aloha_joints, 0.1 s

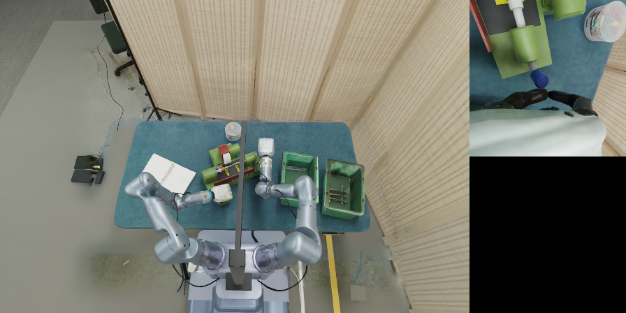R joints 70 -98 25 -77 -15 77 -57, 570 -109 185, 34 7 -94, 91 21 35, 0, tips 2 108 95, -19 116 128, -26 79 87, -42 75 79, -59 69 78. L joints -61 -71 6 -107 78 39 41, 310 91 95, 6 7 -100, 16 -99 -6, 17, tips 1 94 114, 21 114 143, 30 69 105, 44 68 91, 58 62 77. Camera -152 -7 1407, 48 3 -88, 3 -100 -2
[-1.057, -1.246, 0.110, -1.860, 1.359, 0.680, 0.710, 0.16, 0.001, 0.094, 0.114, 0.021, 0.114, 0.143, 0.030, 0.069, 0.105, 0.044, 0.068, 0.091, 0.058, 0.062, 0.077, 1.222, -1.703, 0.429, -1.341, -0.260, 1.335, -1.000, 0.00, 0.002, 0.108, 0.095, -0.019, 0.116, 0.128, -0.026, 0.079, 0.087, -0.042, 0.075, 0.079, -0.059, 0.069, 0.078]

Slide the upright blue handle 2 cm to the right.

[-1.115, -1.280, 0.075, -1.813, 1.294, 0.642, 0.694, 0.00, 0.001, 0.094, 0.114, 0.021, 0.114, 0.143, 0.030, 0.069, 0.105, 0.044, 0.068, 0.091, 0.058, 0.062, 0.077, 1.259, -1.745, 0.445, -1.345, -0.240, 1.383, -1.024, 0.00, 0.002, 0.108, 0.095, -0.019, 0.115, 0.128, -0.026, 0.079, 0.087, -0.042, 0.075, 0.079, -0.059, 0.069, 0.078]
